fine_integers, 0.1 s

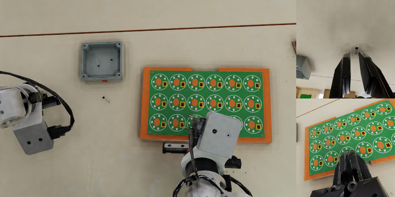R 286 -45 48, 77 -1 -64, -3 -100 -1, 1. L 345 252 14, 30 7 -95, -26 96 -2, 14. Camera 163 -12 690, 26 9 -96, 1 -100 -8
28639,-4504,4791,28420,-437,13304,146,34458,25242,1363,-3797,28041,370,1364

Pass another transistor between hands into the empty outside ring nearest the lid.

28651,-4624,4666,28435,-458,13242,0,34349,25515,1265,-3907,28060,469,1380
